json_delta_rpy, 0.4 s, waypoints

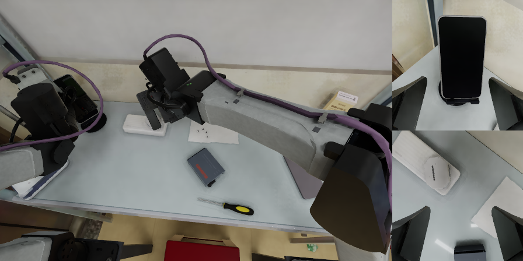R 377 116 121, 56 41 -72, 57 -82 -2, 87. L 376 415 151, 78 58 -22, 61 -78 9, 87. Camera 54 2 560, 52 6 -85, 7 -100 -3

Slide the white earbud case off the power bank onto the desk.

{"right": {"position": {"x": 21.2, "y": 70.4, "z": -17.8}, "rotation": {"roll": 1.5, "pitch": -4.0, "yaw": 4.5}}, "left": {"position": {"x": 0.0, "y": 0.1, "z": 0.0}}}
